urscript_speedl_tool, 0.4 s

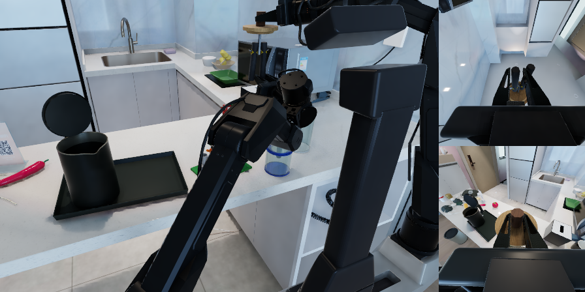R 106 70 776, -81 19 56, 57 0 82, 22. L 118 220 775, -42 -20 88, -90 0 -43, 26. Camera 533, 0 49 87, 100 0 0

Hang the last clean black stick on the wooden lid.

speedl(in_tool([0.000, 0.000, 0.000, 0.00, 0.00, 0.00]), a=5) # right
rq_move(255) # right
speedl(in_tool([0.046, -0.002, -0.068, 0.03, -0.01, 0.01]), a=5) # left
rq_move(154) # left
